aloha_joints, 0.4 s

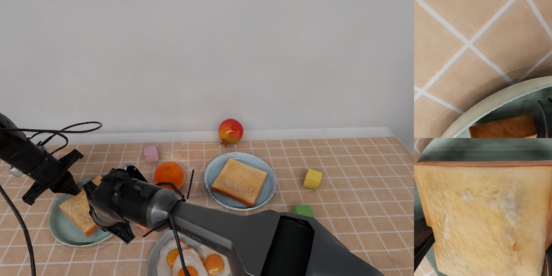R joints 61 151 -132 -9 49 108, 313 237 31, 32 36 -87, -58 -66 -49, 0. L joints 17 120 -76 -27 53 -14, 389 333 28, 12 -33 -94, 72 -62 31, 0. Camera 18 22 544, 73 -1 -68, -1 -100 1
[0.301, 2.101, -1.322, -0.478, 0.923, -0.252, 0.00, 1.059, 2.632, -2.309, -0.163, 0.860, 1.891, 0.00]

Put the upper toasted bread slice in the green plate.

[0.295, 2.127, -1.333, -0.476, 0.954, -0.259, 0.00, 1.062, 2.613, -2.253, -0.180, 0.803, 1.916, 0.00]
